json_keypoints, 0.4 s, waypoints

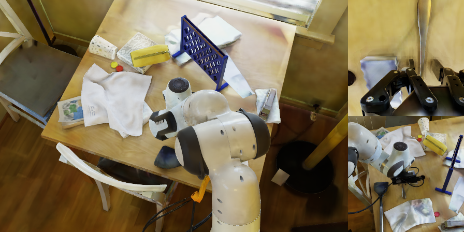R 539 141 14, 0 -1 -100, -92 39 0, 34. Camera -84 164 1367, 45 0 -89, 0 -100 0
{"arm": {"points": [539.3, 142.0, 134.0, 563.8, 130.8, 14.0, 514.1, 151.8, 14.0]}}

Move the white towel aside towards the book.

{"arm": {"points": [542.3, 153.2, 204.4, 565.9, 139.9, 84.4, 518.1, 165.1, 84.4]}}
